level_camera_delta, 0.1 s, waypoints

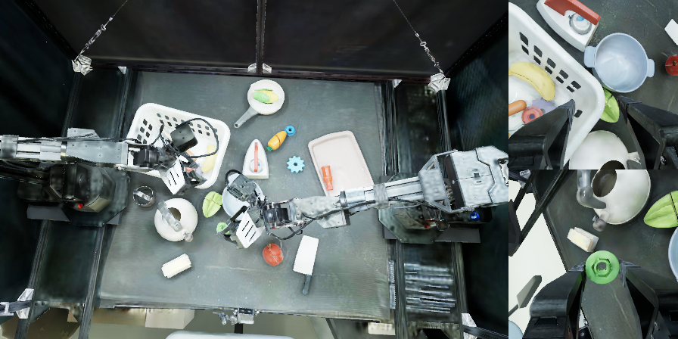R -71 814 66, -78 62 -10, 42 63 66, 31. L -138 808 209, 63 78 5, 45 -31 -84, 44. Camera 962, 0 97 26, 100 0 0

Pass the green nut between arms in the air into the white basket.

R505499509497502507490 L506494495505507491501
